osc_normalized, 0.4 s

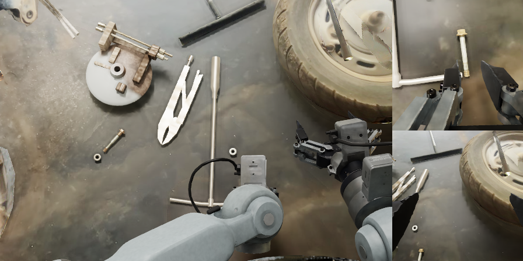R 423 -208 272, 80 13 -58, 14 -99 -3, 92. L 332 -102 50, 28 -12 -95, -9 -99 10, 24. Camera 125 31 1234, 28 -1 -96, -4 -100 0

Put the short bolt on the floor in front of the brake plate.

[0.000, 0.000, 0.000, 0.000, 0.000, 0.000, -1.00, 0.006, 0.003, -0.005, 0.001, 0.001, 0.006, 0.48]
